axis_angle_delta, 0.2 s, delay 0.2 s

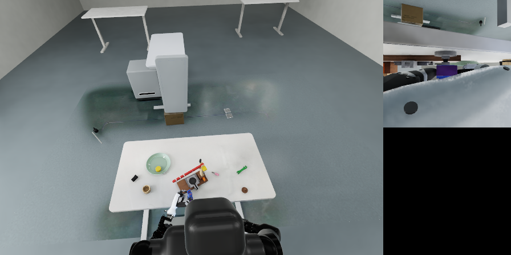R 277 25 32, 79 42 -44, -46 89 0, 22, tips -26 117 185, -32 165 206, -38 125 157, -59 130 148, -79 136 140. L 330 57 87, 25 -96 12, 97 26 5, 26, tips 10 115 196, 12 176 203, 23 127 151, 45 133 146, 66 138 140. Camera -45 34 1238, 65 -2 -76, -5 -100 -2

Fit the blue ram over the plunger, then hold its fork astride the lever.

right position: 0.9 0.4 0.1; rotation: 0.32 0.90 0.28 1.7; gripper: 0.0; thumb: 0.0 0.0 0.0; index: 0.0 0.0 0.0; little: 0.0 0.0 0.0
left position: 0.0 0.0 0.0; gripper: 0.0; thumb: 0.0 0.0 0.0; index: 0.0 0.0 0.0
